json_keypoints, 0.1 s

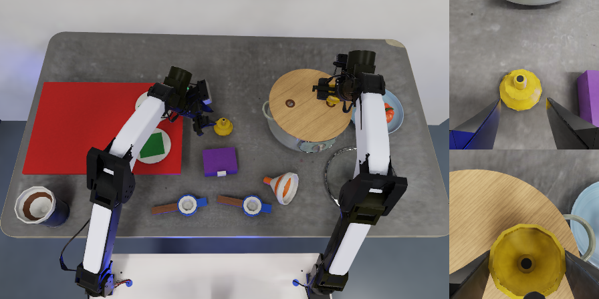R 519 -361 183, 48 -7 -87, -12 -99 2, 64. L 483 7 94, 12 -63 -77, -98 -19 0, 41. Camera -1 -3 993, 38 -3 -92, -1 -100 3
{"right": {"points": [461.0, -352.7, 287.8, 523.8, -319.6, 182.2, 513.5, -403.2, 183.5]}, "left": {"points": [468.2, 81.8, 186.1, 452.6, 0.8, 93.8, 512.6, 12.3, 93.7]}}

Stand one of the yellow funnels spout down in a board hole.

{"right": {"points": [442.1, -351.5, 275.6, 520.0, -326.5, 181.2, 511.9, -395.7, 181.8]}, "left": {"points": [468.2, 81.7, 186.2, 452.0, 0.6, 93.8, 513.2, 12.4, 93.8]}}
